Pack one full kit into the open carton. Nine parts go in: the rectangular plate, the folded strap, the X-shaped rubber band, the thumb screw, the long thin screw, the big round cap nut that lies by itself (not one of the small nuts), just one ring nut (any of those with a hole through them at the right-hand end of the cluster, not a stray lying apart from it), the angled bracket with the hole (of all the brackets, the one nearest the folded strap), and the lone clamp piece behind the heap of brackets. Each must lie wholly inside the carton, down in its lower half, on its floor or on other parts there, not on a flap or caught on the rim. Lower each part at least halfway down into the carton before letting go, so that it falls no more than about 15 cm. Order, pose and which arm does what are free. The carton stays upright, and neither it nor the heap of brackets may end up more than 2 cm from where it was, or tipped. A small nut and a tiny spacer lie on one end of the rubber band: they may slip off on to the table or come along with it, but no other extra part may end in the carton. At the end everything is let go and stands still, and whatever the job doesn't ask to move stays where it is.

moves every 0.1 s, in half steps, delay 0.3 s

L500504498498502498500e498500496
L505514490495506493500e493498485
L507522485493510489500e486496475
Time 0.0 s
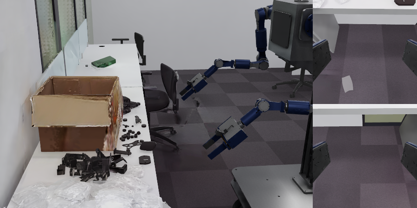C520 R542696807426568495494501600087e670644820 L557693613426567492489500599087e687644620 E500543

L510528477490516483500e479494462
L513532469486522477500e470490451
L515534463484528474500e465486443
L520530458484532472500e464480436
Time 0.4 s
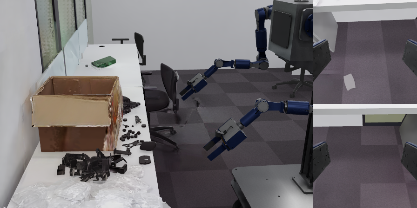C520 R542696807426568495494501600086e670644820 L558696612429571494496504600087e685643617 E500543

L527524452485534470500e462474430
L531518447487536471500e461468428
L535508445489538471500e463464428
L539496445491540471500e462458430
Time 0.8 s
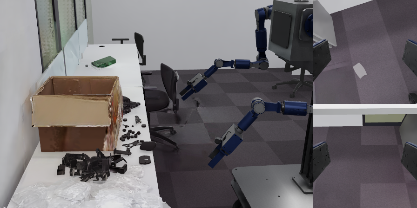C520 R542696807426568495494501600086e670644820 L561702605443582500519513597087e678640606 E500543

L539484447494540475500e466454433
L539474451498538478500e470452437
L538468455500536480500e473452441
L536462461501532484500e479454450
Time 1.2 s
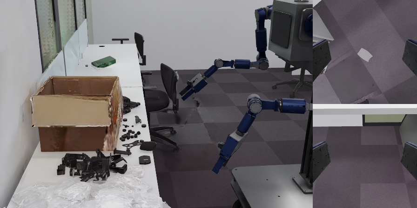C520 R542696807426568495494501600086e670644820 L569703595462592507550514585087e670632591 E500543

L531462467503528486500e484458458
L527466474505522490500e485464466
L518472482503516494500e492474475
L513486487500510496500e495484486
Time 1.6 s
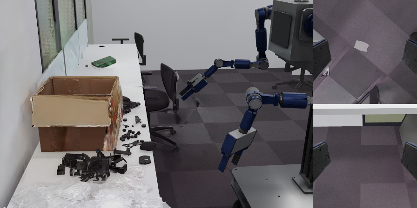C520 R542696807426568495494501600086e670644820 L576697588478596516572505569087e665623580 E500543

L507496493e497492494
L505500494
L505500494
L504502496
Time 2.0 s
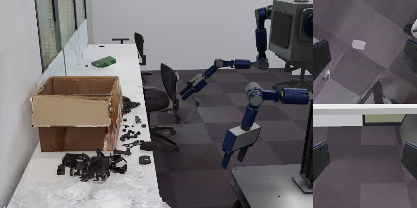C520 R542696807426568495494501600086e670644820 L579692585483596520579502561087e663618576 E500543

L504502496
L504502496
L502502496
hold
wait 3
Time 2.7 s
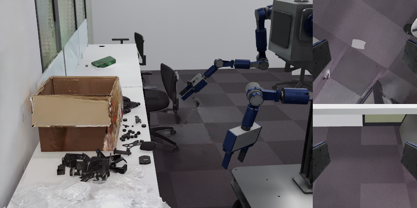C520 R542696807426568495494501600086e670644820 L579692584483597520579501561087e663618575 E500543

R506502499500500498500e502500504
R525506494497498492500e507498513
R551512487496498484500e514498525
R578516485494498473500e519494536
R602518485497496468500e522492544
R624518488497496464500e525488553
R641516491502498460500e527486555
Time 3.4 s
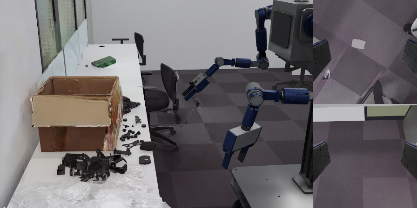C520 R549697805433573492493504600086e672643824 L579692584483597520579501561087e663618575 E500543

R651512500506500458500e525484555
R650506510508500461500e523482552
R643500515509502465500e522482546
R623494518511502471500e516484540
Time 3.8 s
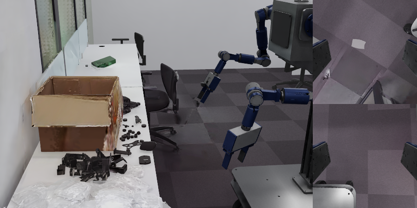C520 R575700803456589491493507600086e676641834 L579692584483597520579501561087e663618575 E500543

R595494517508500477500e511486529
R557496513505500486500e506492517
R522498506e503498506
R504500500
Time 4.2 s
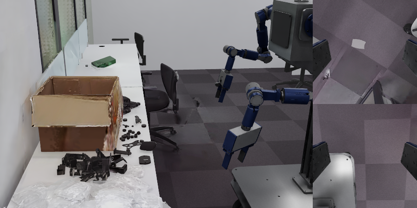C520 R603699805478598497496502600086e680637843 L579692584483597520579501561087e663618575 E500543

hold
hold
hold
B505502501
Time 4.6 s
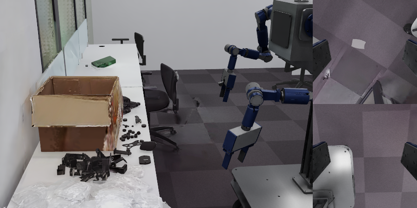C520 R608699806482598499496501600086e681636844 L579692584483597520579501561087e663618575 E500543

B510503501
B514505500
B517506500
B518507500
B518507501
B518508501
B518508501
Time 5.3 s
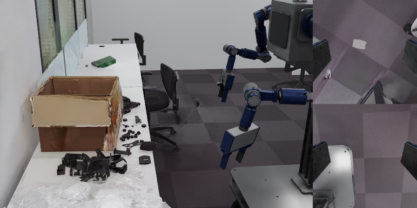C520 R605699805482598499496500600086e678636843 L576692583483597520579501561087e660618574 E500543

B518508500
B518507500
B518507500
B518507500
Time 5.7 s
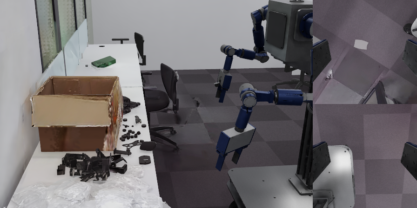C520 R601699803482598499496500600086e674636841 L572692580483597520579501561087e656618572 E500543

B518507500
B518507500
B518507501
B518507501
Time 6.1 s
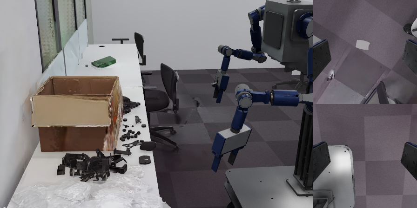C520 R596699801482598499496500600086e669636839 L567692578483597520579501561087e652618570 E500543

B518507500
B518507500
B518508501
B518508501
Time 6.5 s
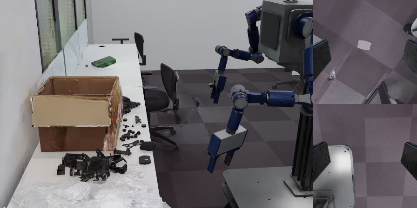C520 R592699799482598499496500600086e665636837 L563692576483597520579501561087e647618567 E500543

B519508500
B519507500
B519507500
B518507500
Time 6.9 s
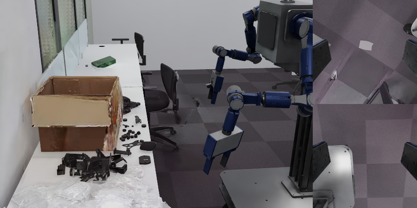C520 R587699796482598499496500600086e660636834 L559692574483597520579501561087e643618565 E500543

B518507501
B518507501
B518507500
B518507500
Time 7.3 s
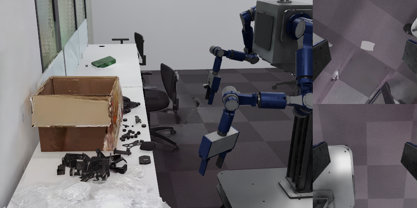C520 R583699794482598499496500600086e655636832 L554692571483597520579501561087e638618563 E500543

B518508500
B518508501
B518508501
B518507501
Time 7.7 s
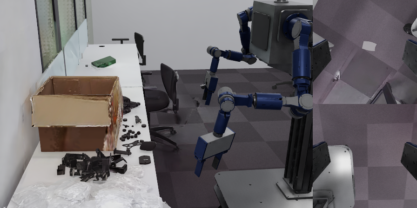C520 R578699792482598499495500600086e651636830 L550692569483597520579501561087e634618561 E500543

B518507500
B518507500
B518507500
B518507500
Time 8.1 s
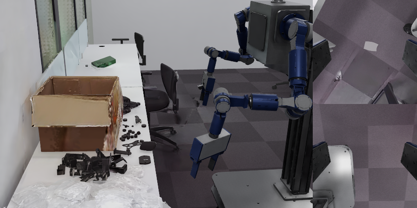C520 R573699789482598499495500600086e646636828 L545692567483597520579501561087e630618558 E500543

B518507500
B518507501
B518507501
B518507500
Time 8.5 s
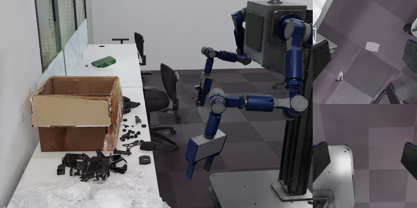C520 R569699787482598499495500600086e642636826 L541692565483597520579501561087e625618556 E500543

B519508501
B519508501
B519508500
B518507500
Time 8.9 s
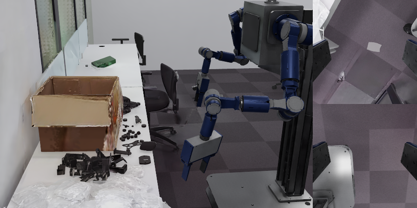C520 R564699785482598499495500600086e637636823 L537692562483597520579501561087e621618554 E500543

B518507500
B518507501
B518507501
B518507501
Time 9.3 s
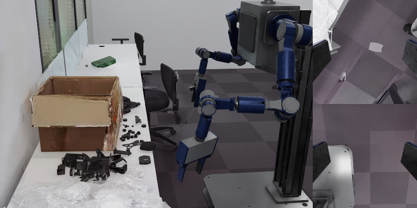C520 R560699783482598499495500600086e632636821 L532692560483597520579501562087e616618552 E500543

B518507500
B518507500
B518508500
B518508500
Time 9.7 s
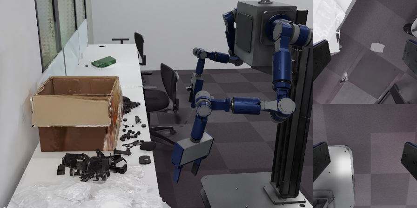C520 R555699780482598499495500600086e628636819 L528692558483597520579501562087e612618549 E500543

B518508501
B518507501
B518507501
B518507500
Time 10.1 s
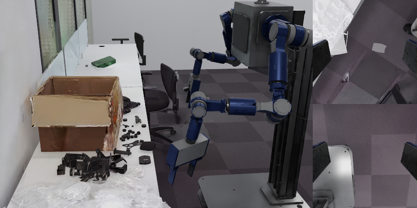C520 R551699778482598499495500600086e623636817 L523692555483597520579501562087e608618547 E500543

B518507500
B518507501
B518507501
B518507500
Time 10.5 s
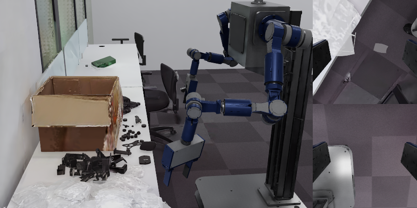C520 R546699776482598499495500600086e619636814 L519692553483597520579501562087e603618545 E500543

B518507500
B518507500
B518508501
B518508501
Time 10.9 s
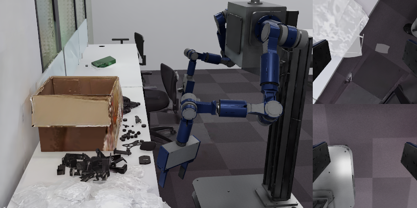C520 R542699773482598499495500600086e614636812 L515692551483597520579501562087e599618543 E500543

B518508500
B518507500
B519507501
B519507501
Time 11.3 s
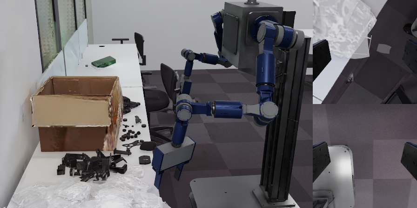C520 R537699771482598499495500600086e610636810 L510692548483597520579501562087e594618540 E500543

B519507500
B518507500
B518507501
B518507501
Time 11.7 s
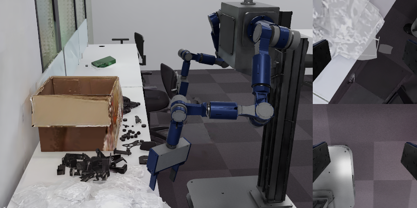C520 R532699769482598499495500600086e605636808 L506692546483597520579501562087e590618538 E500543

B518507500
B518508500
B518508500
B518508501
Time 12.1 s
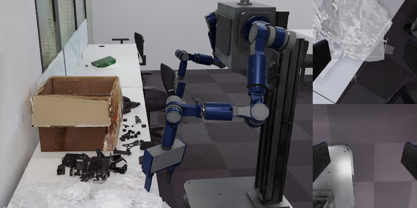C520 R528699767482598499495500600086e600636805 L501692544483597520578501562087e586618536 E500543

B518507501
B518507500
B518507500
B518507500
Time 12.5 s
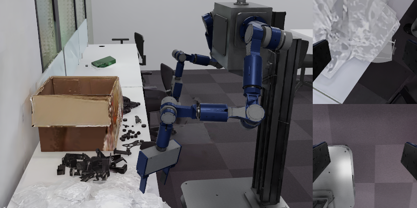C520 R523699764482598499495500600086e596636803 L497692541483597520578501562087e581618534 E500543

B518507500
B518507501
B518507501
B518507501
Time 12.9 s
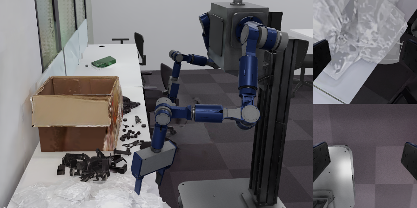C520 R519699762482598499495500600086e591636801 L493692539483597520578501562087e577618531 E500543

B518507500
B518507500
B518508501
B518508500
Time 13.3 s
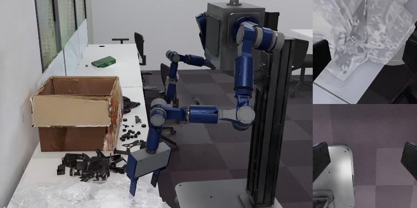C520 R514699760482598499494500600086e587636799 L488692537483597520578501562087e573618529 E500543

B518508500
B519507501
B519507500
B519507500
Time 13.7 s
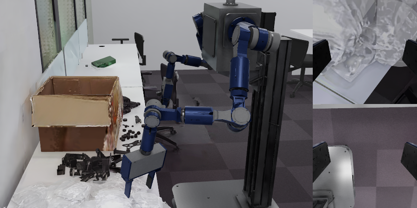C520 R510699757482598499494500600086e582636796 L484692534483597520578501562087e568618527 E500543

B518507501
B518507501
B518507500
B518507500
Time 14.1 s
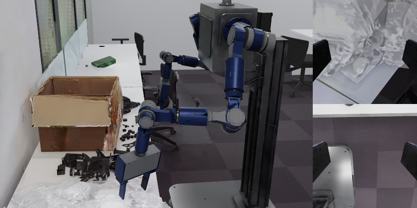C520 R505699755482598499494500600086e578636794 L480692532483597520578501562087e564618524 E500543

B518507501
B518508501
B518508501
B518508500
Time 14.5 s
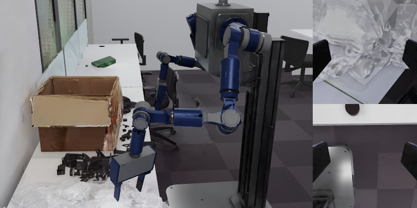C520 R501699753482598499494500600086e573636792 L475692530483597519578501562087e559618522 E500543

B518507500
B518507500
B518507500
B518507501
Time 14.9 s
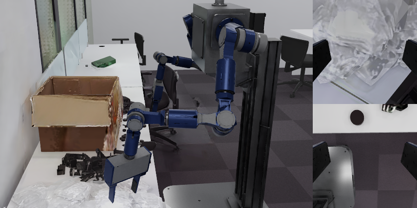C520 R496699750482598499494500600086e569636789 L471692527483597519578501562087e555618520 E500543

B518507501
B518507501
B518507500
B518507500
